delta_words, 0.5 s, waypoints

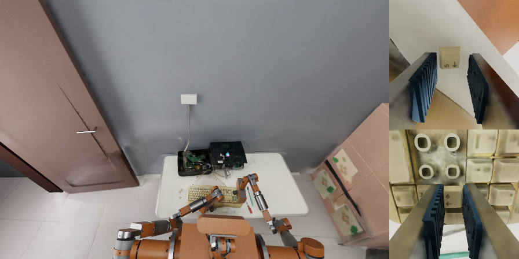R 348 1332 550, 2 100 1, 6 -2 100, 13. L 81 1355 452, -18 97 -15, -71 -24 -66, 25. Camera 1374, 0 71 70, 100 0 0

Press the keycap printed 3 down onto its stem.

R up 8 away 1 tipaway 0 open 15 L left 34 up 52 away 13 tipaway 7 ccw 16 tipleft 1 close 1
